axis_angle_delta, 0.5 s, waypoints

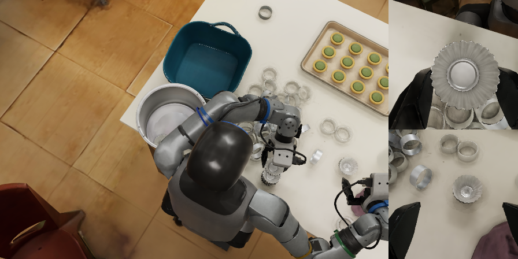R 220 -343 119, 67 41 -62, 47 -88 -7, 82. L 153 -119 98, -56 -15 -81, -26 96 0, 53. Camera -187 -41 1183, 29 15 -94, 47 -88 0

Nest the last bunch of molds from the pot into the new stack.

right position: 0.0 0.0 0.0
left position: -1.1 -0.7 -2.5; rotation: 0.02 0.32 0.95 7.5; gripper: 1.3
